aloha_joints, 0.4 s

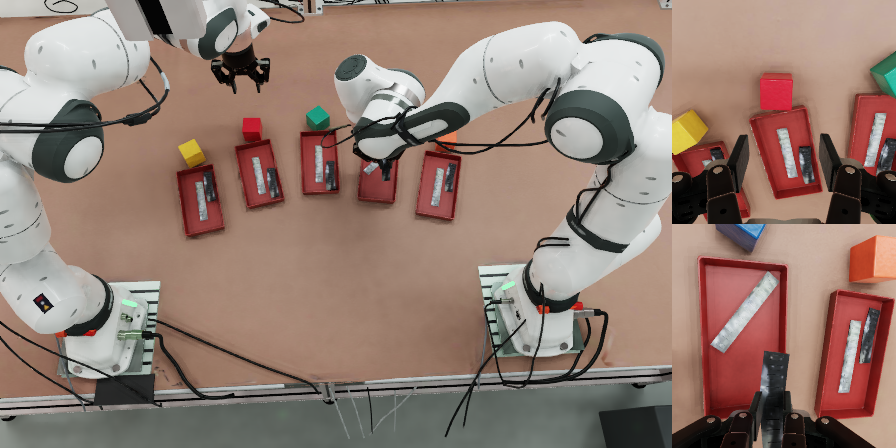R joints 27 14 22 -126 -16 123 69, 333 -181 112, -7 -28 -96, -15 -95 29, 21. L joints -48 20 16 -105 -6 124 -29, 521 164 199, 0 1 -100, -2 -100 -1, 58. Camera -308 -25 1214, 40 -2 -92, -5 -100 0
[-0.839, 0.350, 0.272, -1.834, -0.107, 2.165, -0.513, 0.66, 0.473, 0.241, 0.388, -2.202, -0.272, 2.139, 1.199, 0.24]

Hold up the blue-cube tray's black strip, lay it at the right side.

[-0.839, 0.350, 0.272, -1.834, -0.107, 2.165, -0.513, 0.66, 0.489, 0.346, 0.352, -2.240, -0.362, 2.285, 1.286, 0.00]
